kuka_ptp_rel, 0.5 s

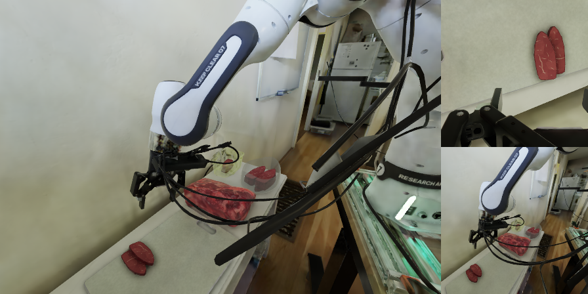R joints 10 41 10 -105 12 155 34, 637 248 155, 10 25 -96, 46 85 27, 88. Camera 322 562 523, 33 -85 -41, -93 -36 1

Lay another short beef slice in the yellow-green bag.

PTP_REL {A1 1.17, A2 15.18, A3 1.73, A4 12.60, A5 -1.49, A6 2.28, A7 -7.14}
GRIP(87.9)
